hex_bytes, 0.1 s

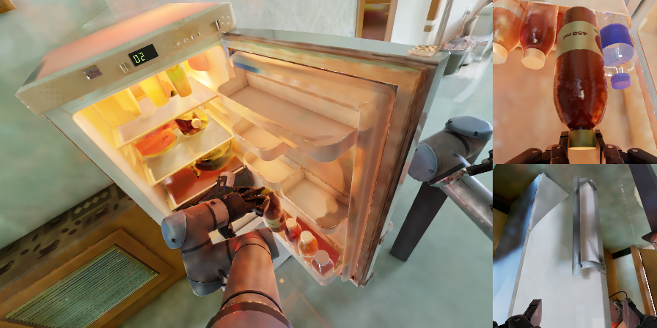R 369 464 284, -85 50 17, -19 0 -98, 88. L -81 557 432, 64 48 60, -68 1 73, 30. Camera 808, -18 68 71, 97 25 0

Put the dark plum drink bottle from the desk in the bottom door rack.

8008008008008008000068057F8844800800800FFD
